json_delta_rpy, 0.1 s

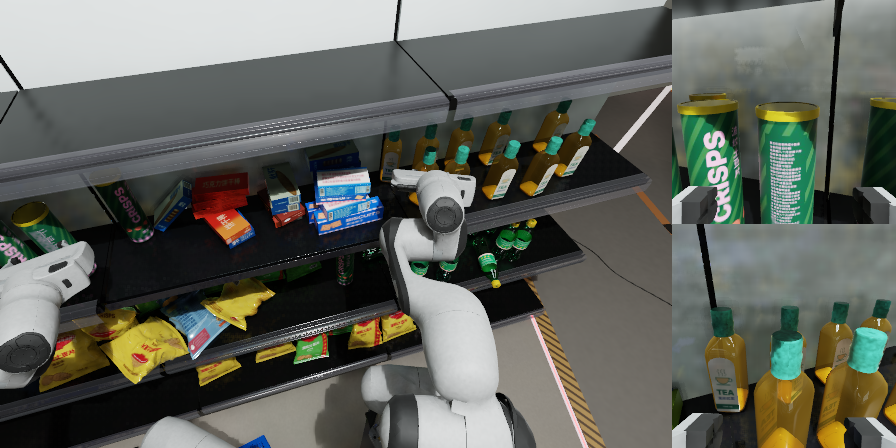R 427 -438 611, 83 -38 -41, -41 -91 0, 66. L 419 484 623, 95 24 -20, 24 -97 0, 77. Camera -205 -1 1248, 63 -18 -75, -28 -96 -1

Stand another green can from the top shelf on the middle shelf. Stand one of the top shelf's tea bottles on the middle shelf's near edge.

{"right": {"position": {"x": 8.5, "y": -2.6, "z": -1.0}, "rotation": {"roll": 0.0, "pitch": -0.3, "yaw": -2.1}, "grip": 0.85}, "left": {"position": {"x": 10.9, "y": 2.4, "z": -6.0}, "rotation": {"roll": 0.4, "pitch": -1.7, "yaw": 0.3}, "grip": 1.00}}
